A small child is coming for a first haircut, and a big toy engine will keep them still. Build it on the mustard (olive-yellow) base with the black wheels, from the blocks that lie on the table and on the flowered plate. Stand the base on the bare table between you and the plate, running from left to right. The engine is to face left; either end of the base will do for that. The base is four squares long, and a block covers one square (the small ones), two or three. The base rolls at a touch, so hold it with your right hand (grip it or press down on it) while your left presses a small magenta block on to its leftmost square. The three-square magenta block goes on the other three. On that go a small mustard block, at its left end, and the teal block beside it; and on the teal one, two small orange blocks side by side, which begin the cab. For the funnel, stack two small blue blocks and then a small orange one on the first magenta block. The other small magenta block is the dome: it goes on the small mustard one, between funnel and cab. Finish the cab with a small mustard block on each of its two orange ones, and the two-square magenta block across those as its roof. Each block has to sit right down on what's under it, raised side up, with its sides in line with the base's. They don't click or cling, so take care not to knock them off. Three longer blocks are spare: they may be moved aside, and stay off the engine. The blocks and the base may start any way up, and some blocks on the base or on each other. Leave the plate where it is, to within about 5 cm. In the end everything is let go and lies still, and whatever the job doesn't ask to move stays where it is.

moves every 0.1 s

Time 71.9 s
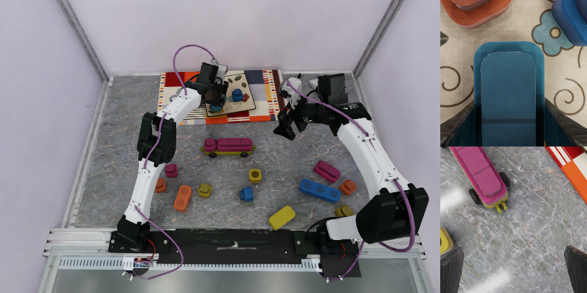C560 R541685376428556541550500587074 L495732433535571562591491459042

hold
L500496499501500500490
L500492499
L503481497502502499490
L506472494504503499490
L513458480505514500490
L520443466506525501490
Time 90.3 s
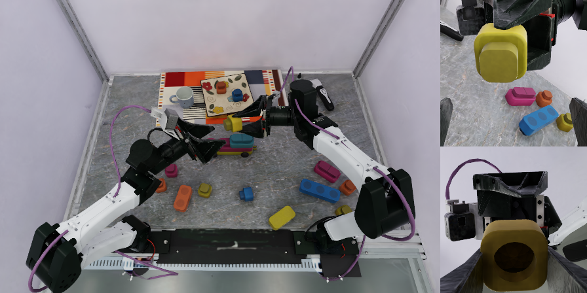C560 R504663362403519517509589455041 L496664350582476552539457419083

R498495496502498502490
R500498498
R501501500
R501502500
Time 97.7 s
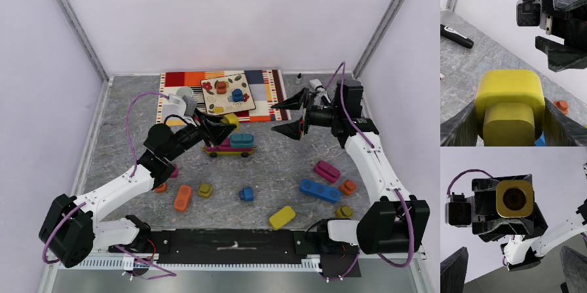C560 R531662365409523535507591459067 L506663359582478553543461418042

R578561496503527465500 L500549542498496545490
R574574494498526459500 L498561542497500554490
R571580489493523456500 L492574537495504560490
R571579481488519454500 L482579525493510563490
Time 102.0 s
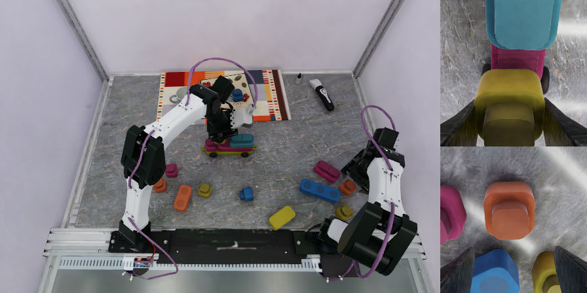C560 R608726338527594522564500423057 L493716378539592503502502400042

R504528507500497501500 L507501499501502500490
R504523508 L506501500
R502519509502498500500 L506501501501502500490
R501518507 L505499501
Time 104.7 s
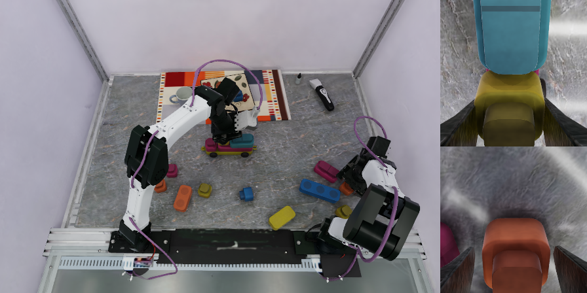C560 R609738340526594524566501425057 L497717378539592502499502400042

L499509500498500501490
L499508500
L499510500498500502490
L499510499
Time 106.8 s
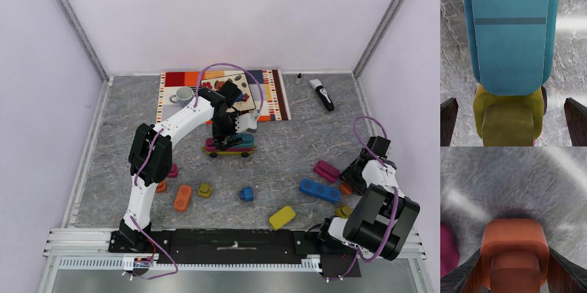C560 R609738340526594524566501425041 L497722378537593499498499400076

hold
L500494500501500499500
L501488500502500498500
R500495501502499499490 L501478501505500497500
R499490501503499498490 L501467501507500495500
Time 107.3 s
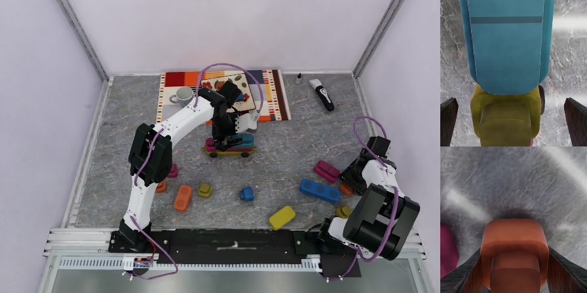C560 R609738340526594523566501425041 L496722377537593498498499400076

R499479502507499496490 L492454502509500493500
R498469501511499494490 L484440503511499490500
R494450500515495491490 L461438499510499490500
R489438498517490490490 L440445494507499491500
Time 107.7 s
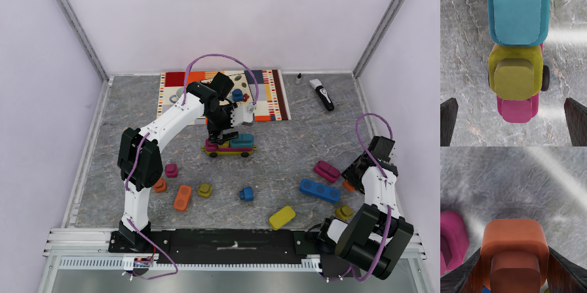C560 R609728342532588535567505426041 L492708378544590506499507400076

R477426504514476490490 L421464483502498493500
R466421511509463490490 L417478475498499494500
R455431523499450491490 L421490464497499493500
R449445529491442492490 L427495458497500492500
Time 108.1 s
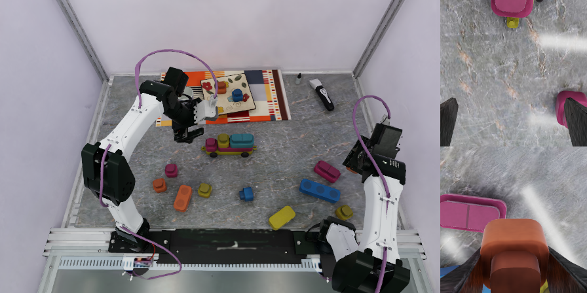C560 R602701349528577558589503454041 L465701373549587509506507400076

R445464536486440492490 L433501449497498491500
R444475540484440492490 L439504445498497489500
R438484542487440492490 L448513440499495488500
R434485542490439492490 L455521437500493487500
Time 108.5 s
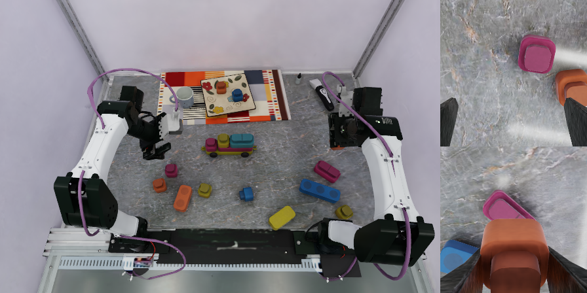C560 R586692364501584554599492512041 L443703358555583512516504401076

R426482539496439493490 L470528442500493488500
R421484537499439493490 L480531449500493489500
R413488528502439494490 L493530463500495491500
R409489521504439495490 L499529473500497493500
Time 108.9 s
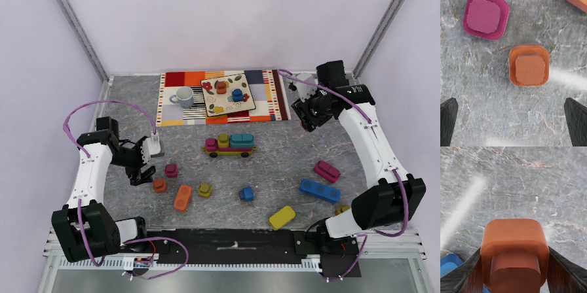C560 R566688377480585548579485559041 L435711343560578517526501403076

R405492512505440496490 L503522484501499495500
R403495506505442497490 L504518492502499496500
R406511499501448497490 L505513496502500497500
R411524493497453497490 L506511497502501498500
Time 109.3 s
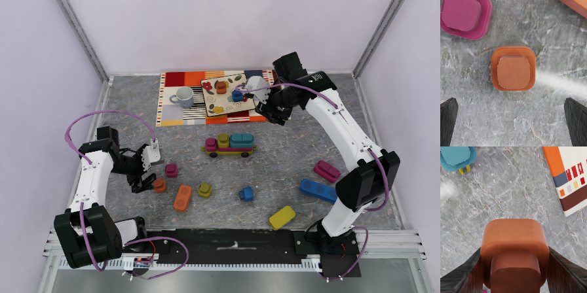C560 R534687383459585533528477593041 L436717339562577517527499404076

R433541490491465495490 L505507497
R453550489487475495490 L504505497
R475547490486485495490 L504504496
R486539491487491496490 L504504496
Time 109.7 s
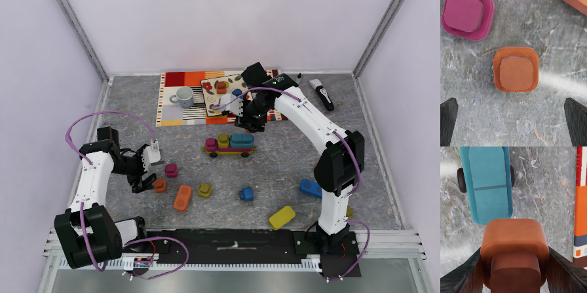C560 R521703383461591514503486599041 L436718340562576518527500404076

R491526491490495498490 L504505495
R491517490492496500490 L503504496
R492509489493497501490 L502502497
R492506489494497502490
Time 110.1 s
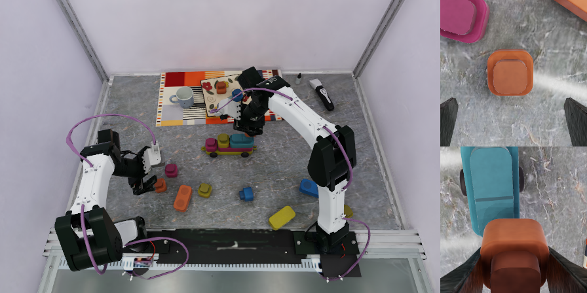C560 R521709383464593509502491600041 L437719339563576518527500404076

R492504488494497502490
R492502488495497503490
R492501488495498503490
R492501488495498503490
R493501489495498503490
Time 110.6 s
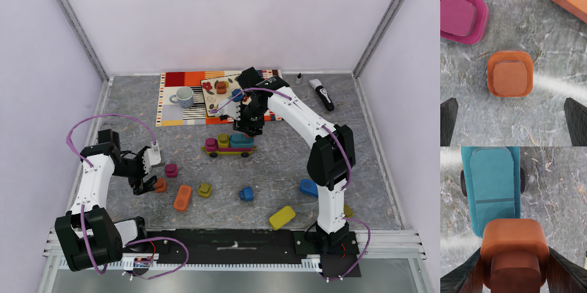C560 R520710383464593508501492600041 L437719339563575518527500404076

R492501489495498503490
R493501490496498502490
R495501492497498501490
R497501495
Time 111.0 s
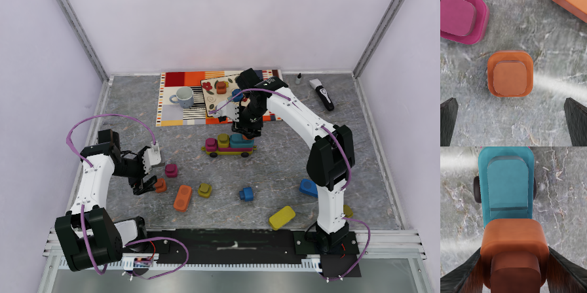C560 R519710381462593505499495600041 L437719339563575518527500404076

R500501498
hold
hold
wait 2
R503501502 L501506501
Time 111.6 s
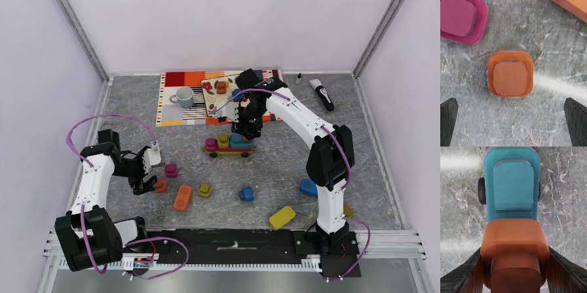C560 R518710380462592503499496600041 L437719338563575518527500404076

R504503504500502499490 L502511502
R504504504 L504524503
R504506504 L505530505
R503505503499501499490 L504527506
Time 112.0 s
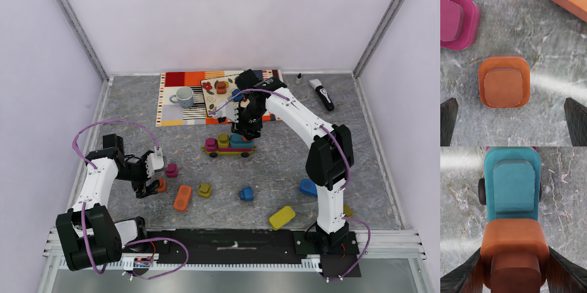C560 R518711380462593503499497600041 L438724338564575517525500403076

R503505503 L503524508
R503506503 L502520510
R502505503 L503519507
R502503502 L502514506
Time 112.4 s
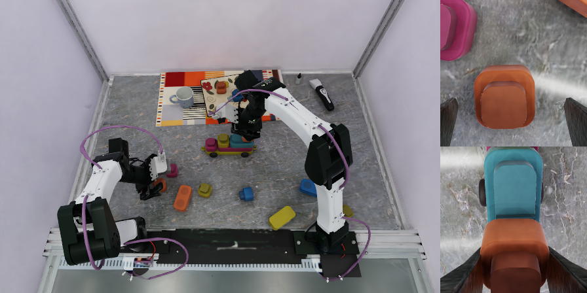C560 R518712380463593502499498600041 L439732338564575517525500403076

R502505503500501499490 L501511506
R502507503 L501510506
R502507503 L501510503
R503508503499501499490 L501509501
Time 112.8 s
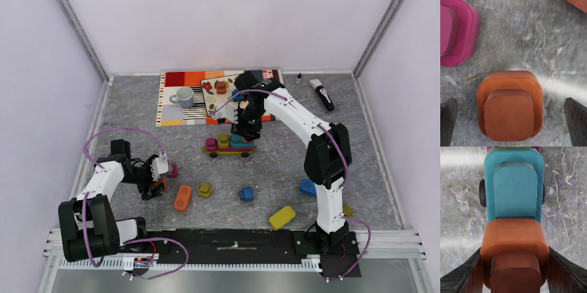C560 R518713380464593501499499600041 L439734340564575518525502403076

R503508503 L501507501
R503509504499501499490 L501505501
R502509503 L501504501497498500500
R502509503499501499490 L500503500497498500500
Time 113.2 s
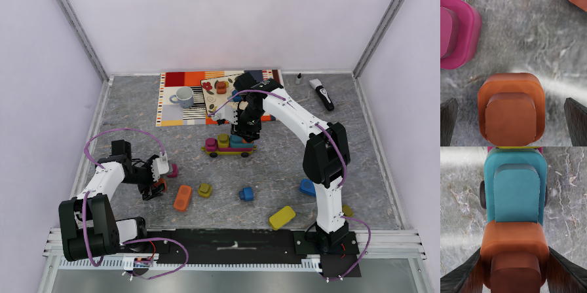C560 R518715380464593499499500600041 L439735340564575518526502403076

R502507503 L500503500497498500500
R502506503 L500502500
R502504503 L500502500
R502503503
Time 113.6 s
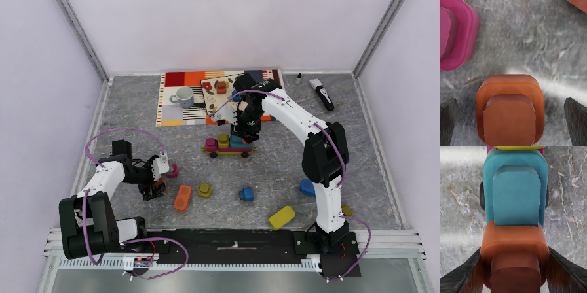C560 R518716380465594499499501600041 L440736340564575518527500404076

R502503503
R502503503
R501503503
R502503502
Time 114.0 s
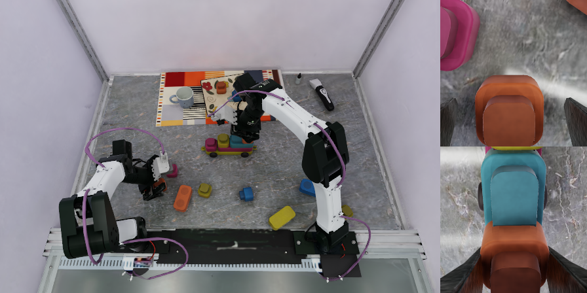C560 R518716380465594499499500600041 L440736340564575518527499404076

R502503501
R502502500
hold
hold
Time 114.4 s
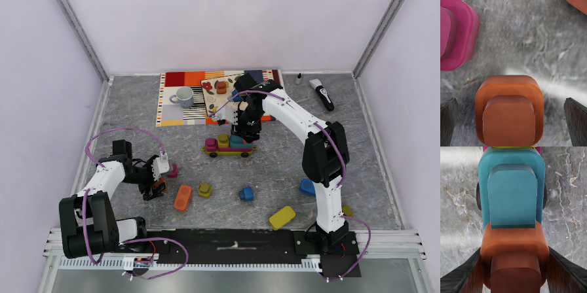C560 R519717381465594499499501600041 L440736340564575518527499404076

hold
R500499500500500499533 L499500501500500500460
R500499500500500499533 L499500501500500500460
R500499500500500499529 L499500501501501500460
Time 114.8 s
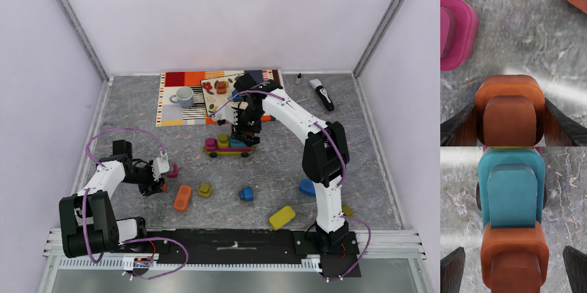C560 R519717381465594499499501600073 L440736339564575517527499404042

L499499501501501500483
L499499501501500500483
L499499501501500500483
R501498501
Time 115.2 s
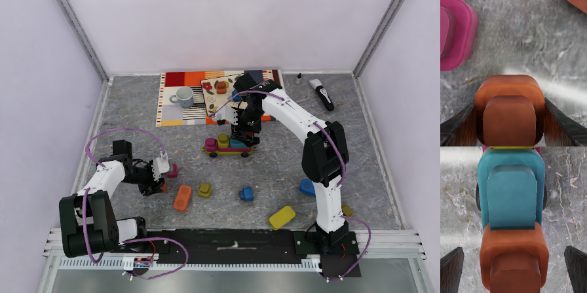C560 R518717381465594499499501600074 L440736339564575517527499404042

R501498501
hold
R501493500501500501500
R501488499503500502500
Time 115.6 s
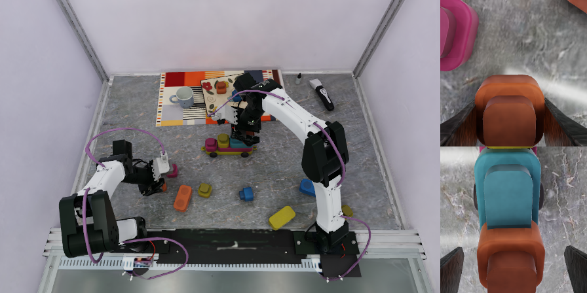C560 R518717381465594500499500600074 L440736340564575517527499404042

R500476500506500504500 L501495500502500500490
R499464500509500505500 L501491501504500501490
R507446500509504511500 L501481501509500502490
R514430502510507517500 L500473500512500502490
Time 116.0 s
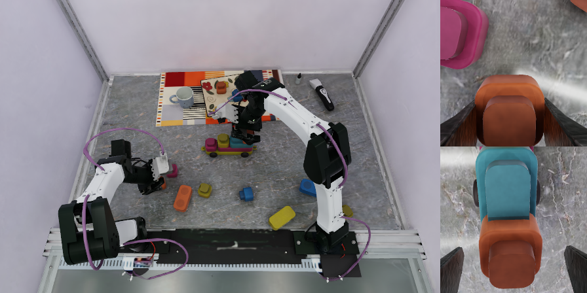C560 R519712381463593503500497600074 L439733341563574523527507404042

R536426505509517528500 L501459496517500503490
R554429508507525538500 L503449491519500503490
R560455501506527540500 L509431492519500502490
R552477498507524539500 L514419495517501501490
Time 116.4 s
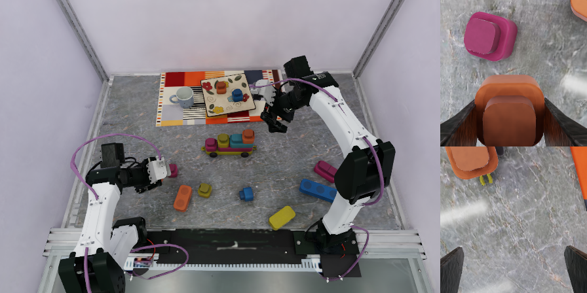C560 R541696383444579523531495595074 L440715341560569541524533409042

R532499490508516533500 L523420510504502498490
R520509488510510528500 L527429522492502496490
R515508490511507521500 L534453540482502496490
R515504492512505517500 L537473551477501497490
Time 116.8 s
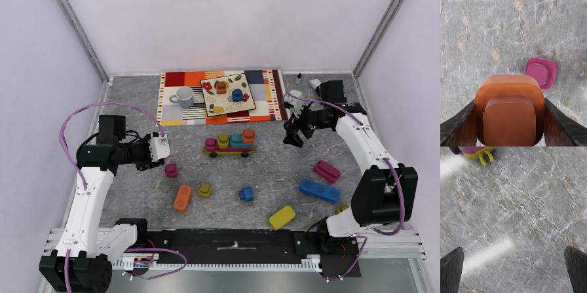C560 R552704377434567534548503588074 L450691351566566536517534407042

R510495497512502512500 L547492555477501499490
R508492499510500510500 L554498557479501500490
R503489501509498507500 L565502552484501500490
R500490500507497506500 L571505548487501500490
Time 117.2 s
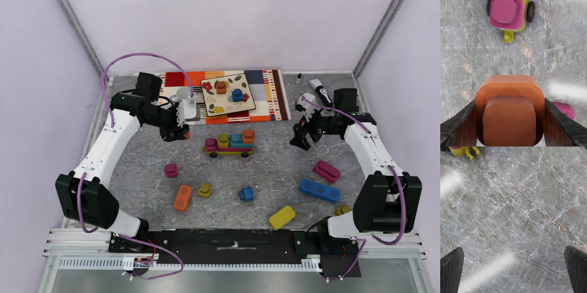C560 R558705377432561541553503585074 L468691369567572516509513401042

R496491498507496505500 L577513538490501500490
R494491498507496504500 L581516534493501499490
R493492498506496504500 L577518525496501498490
R493492498506496503500 L572518521499501497490
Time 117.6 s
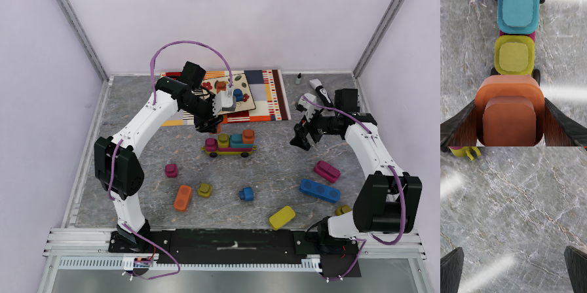C560 R558705377431561540553503585074 L493698378567574504501504400042

R493491498506496503500 L553520514
R494492499506497503500 L539520511501498498490
R496494500504498502500 L523518509501497498490
R498497501502499502500 L514518508501497499490
